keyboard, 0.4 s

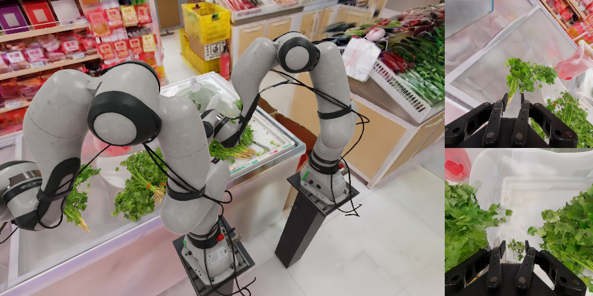R -157 882 796, -25 88 40, 85 0 53, 50. L -626 743 445, -17 85 49, 40 -40 83, 34. Camera 941, 0 71 70, 100 0 0

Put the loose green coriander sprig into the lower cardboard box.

R> a1 r29 w6 i2 j1
